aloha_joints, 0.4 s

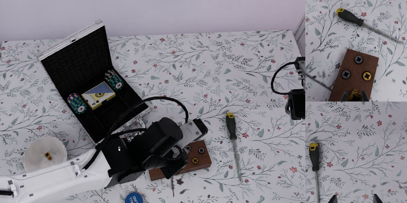R joints 3 89 77 -59 0 3, 344 -379 175, 33 0 -94, 1 -100 0, 44. L joints -62 119 90 -18 1 0, 265 -90 113, 32 -60 -73, -88 -48 1, 14. Camera 17 -18 811, 50 1 -87, -3 -100 -2
[-1.076, 2.083, 1.572, -0.314, 0.010, -0.003, 0.15, 0.060, 1.547, 1.346, -1.036, 0.006, 0.048, 0.47]

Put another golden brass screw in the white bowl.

[-1.073, 2.092, 1.563, -0.318, 0.003, -0.007, 0.14, 0.060, 1.547, 1.346, -1.036, 0.006, 0.048, 0.47]
